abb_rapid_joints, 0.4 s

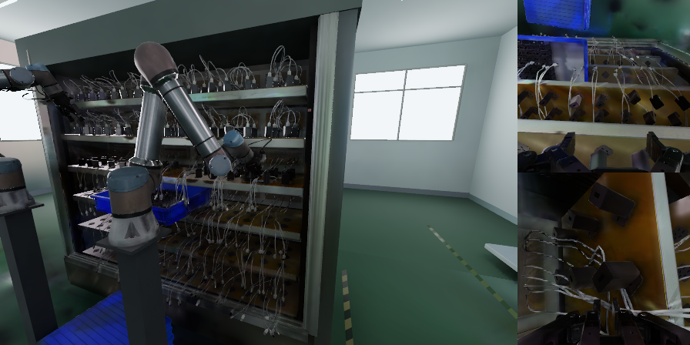R joints 33 -77 136 -189 -54 233, 521 -669 83, 78 -10 -62, -62 6 -78, 17. L joints 73 -127 112 -102 -82 -15, 367 462 364, 49 -2 -87, 0 100 -2, 87. Camera -471 -1025 295, 92 33 -19, 34 -94 0
T_ROB_R: MoveAbsJ [33.0,-76.5,136.3,-189.2,-53.5,233.2], vmax, fine, tool0;
T_ROB_R: g_MoveTo 16.9;
T_ROB_L: MoveAbsJ [72.6,-127.3,112.0,-102.2,-82.5,-15.4], vmax, fine, tool0;
T_ROB_L: g_MoveTo 87.4;

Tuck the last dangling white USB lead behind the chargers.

T_ROB_R: MoveAbsJ [34.9,-72.2,134.2,-192.5,-54.8,235.0], vmax, fine, tool0;
T_ROB_R: g_MoveTo 17.1;
